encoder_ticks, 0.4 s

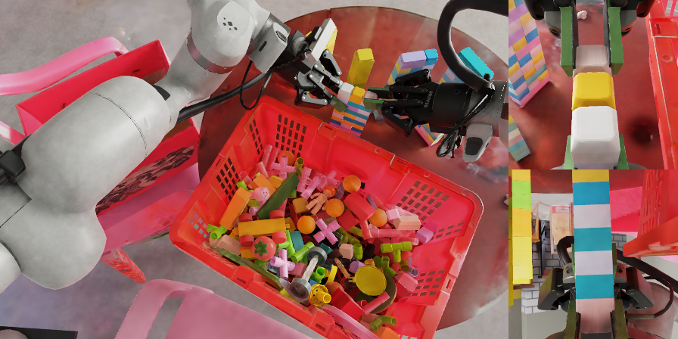R joints 14 2 -6 -141 97 128 43, 521 -244 217, 34 84 -43, -93 37 -1, 23. L joints -54 65 34 -54 -96 103 109, 541 -193 174, -33 -81 -49, -93 38 1, 24. Camera 102 -74 878, 37 6 -93, 6 -100 -4
2208,2071,1979,444,3156,3505,2540,23,1429,2790,2433,1434,958,3218,3285,24

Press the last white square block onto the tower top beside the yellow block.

2208,2071,1980,442,3156,3507,2540,38,1427,2791,2434,1431,959,3223,3289,0
